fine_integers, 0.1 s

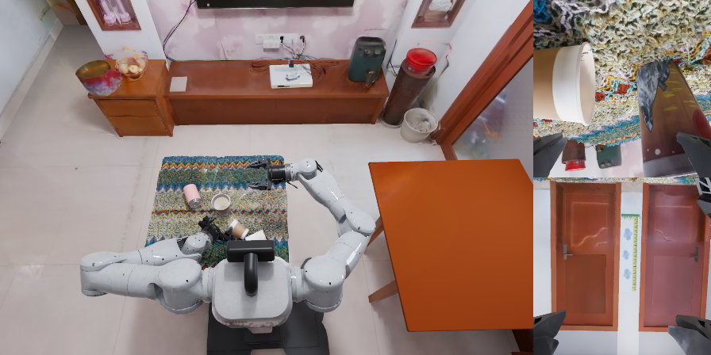R 482 34 294, 0 99 -13, -100 0 0, 77. L 345 160 101, 70 -32 -64, 51 85 13, 78. Camera -163 -47 1362, 51 0 -86, -1 -100 -1
48186,3405,29408,-13001,13001,11426,7688,34517,15964,10101,6732,21681,-1374,7784

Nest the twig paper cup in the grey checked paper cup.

48190,3421,29436,-13000,13007,11432,7875,33383,13011,10902,7522,22196,-977,7880
